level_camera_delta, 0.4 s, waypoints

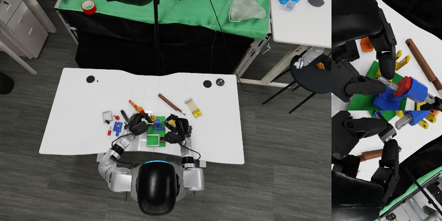R 6 997 307, -72 61 34, 0 -49 87, 17, tips 5 74 132, 3 99 127, -42 45 65. L -98 1012 304, 68 73 -3, -14 9 -99, 9, tips 16 -78 123, 15 -92 128, -36 -43 61. Camera 1091, 0 93 36, 100 0 0

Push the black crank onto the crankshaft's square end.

R492499500499500501483t500500500i500500500 L500500500500500500491t500500500i500500500
